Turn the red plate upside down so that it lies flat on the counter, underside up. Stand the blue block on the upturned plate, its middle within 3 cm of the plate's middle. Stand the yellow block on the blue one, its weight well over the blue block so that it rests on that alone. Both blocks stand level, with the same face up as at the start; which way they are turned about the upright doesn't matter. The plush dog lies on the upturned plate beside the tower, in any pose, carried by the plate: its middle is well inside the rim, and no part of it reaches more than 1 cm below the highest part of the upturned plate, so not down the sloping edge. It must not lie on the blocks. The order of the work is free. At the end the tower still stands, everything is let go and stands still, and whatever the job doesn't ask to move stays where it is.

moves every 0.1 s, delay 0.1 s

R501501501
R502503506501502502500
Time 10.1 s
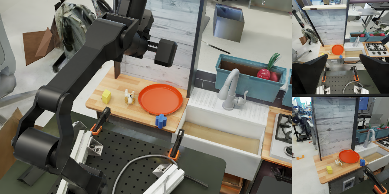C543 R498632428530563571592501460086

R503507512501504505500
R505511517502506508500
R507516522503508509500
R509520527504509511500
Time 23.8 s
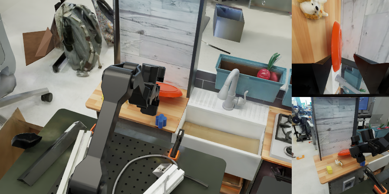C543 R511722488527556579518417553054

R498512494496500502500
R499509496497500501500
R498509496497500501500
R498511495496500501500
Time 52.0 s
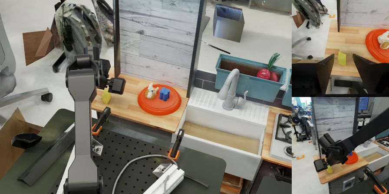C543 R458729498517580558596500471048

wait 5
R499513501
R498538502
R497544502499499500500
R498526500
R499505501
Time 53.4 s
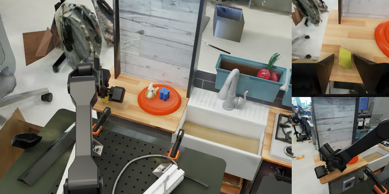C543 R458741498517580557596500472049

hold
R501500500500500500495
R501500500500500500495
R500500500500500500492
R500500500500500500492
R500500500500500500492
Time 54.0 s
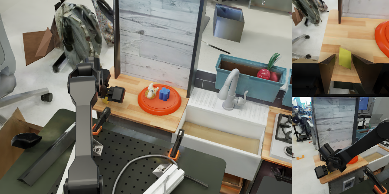C543 R458741498517580557596500472035

R500500500500500500492
R500501499500500500492
R500501499500500500492
R500500500500500500492
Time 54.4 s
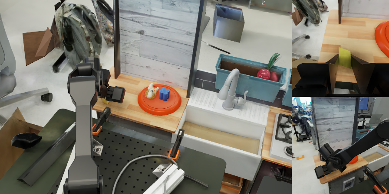C543 R457741498517580558596500472025

R500500500500500500495
R500499500500500500495
R500493500500500500506
R500485500
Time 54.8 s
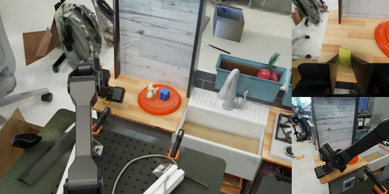C543 R457741498517580557596500472024

R500473500
R500465500
R500464499
R500464499
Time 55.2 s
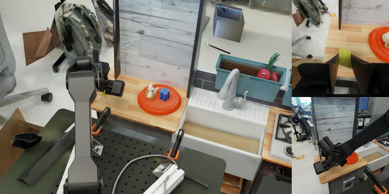C543 R457731498517580557596500472024

R500465499
R500464500
R500478500
R499491501
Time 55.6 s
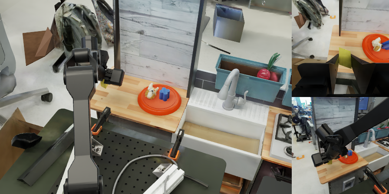C543 R457718498517580557596500472024

hold
hold
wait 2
R513502502
R547506508500502500500
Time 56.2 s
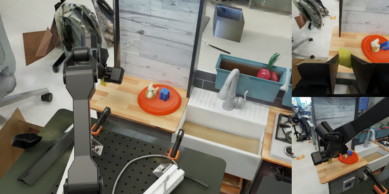C543 R458717498517580557596500472024

R590512510500503500500
R621514505500505500500
R626514495500504500500
R609513488500503499500
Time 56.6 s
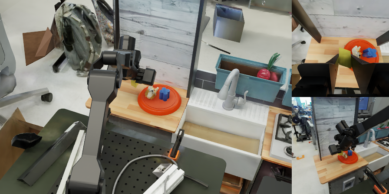C543 R494721501519580556595500467024

R571507489
R528504495
R503500500
R497499501
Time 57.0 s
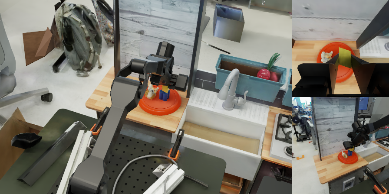C543 R519724498521580556594499466024

hold
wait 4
R500502500
R500505500
R500503500
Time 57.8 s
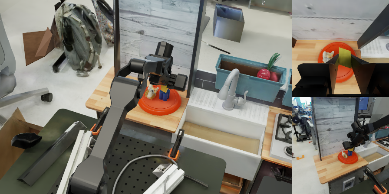C543 R518725498520580556594500466024

R500504500
R500504501
R500503501
R500503500
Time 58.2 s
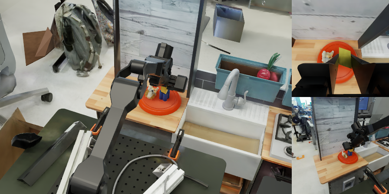C543 R518726498520580556594500466024

R500504500
R500504500
R500504500
R501504500
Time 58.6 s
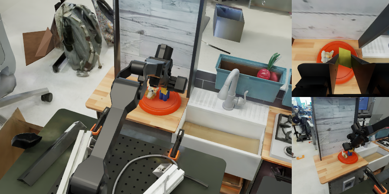C543 R518727498520580556594500466024

R500503500
R499502500
R500503499
R500502499
R500502499
R500500500
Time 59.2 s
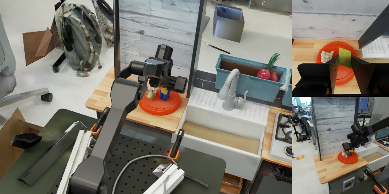C543 R518727498521580557594500466024

R500500500
hold
hold
hold
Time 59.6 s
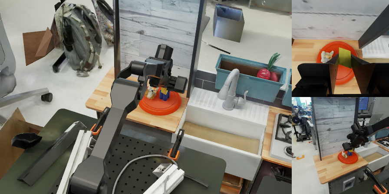C543 R518727498521580556594500466024

R500501500500500500531
R500501500500500500531
R500500500500500500521
R500498501
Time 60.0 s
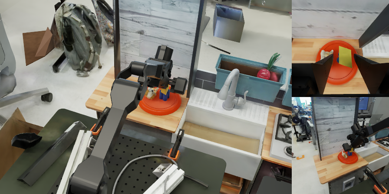C543 R518729498520580556594500466056

hold
hold
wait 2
R501487499
R501475499
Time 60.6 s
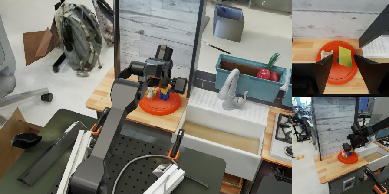C543 R518728498520580556594500466054

R498464494
R495462489
R490463478
R487464470
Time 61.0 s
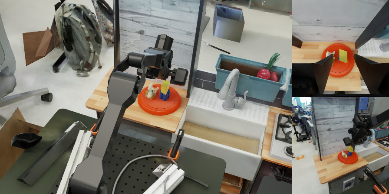C543 R517714495521580556594500466054

R488469469
R491472473
R495484486
R499495496
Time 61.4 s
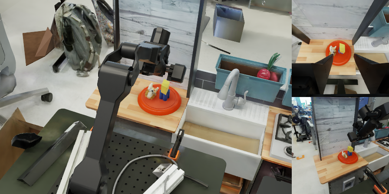C543 R513701484521580556594500466054

hold
hold
hold
hold
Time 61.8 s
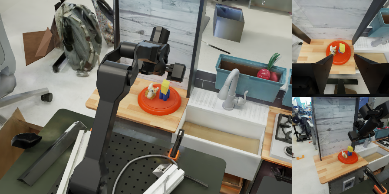C543 R513701484521580556594500466054

hold
hold
hold
hold
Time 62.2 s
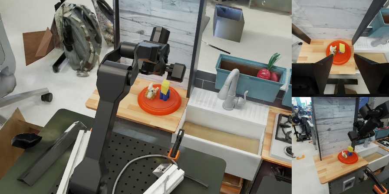C543 R513701484521580556594500466054

hold
hold
hold
hold
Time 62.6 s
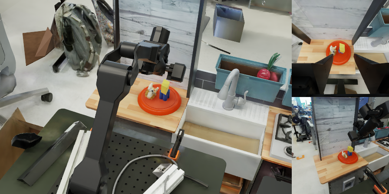C543 R513701484521580556594500466054

done
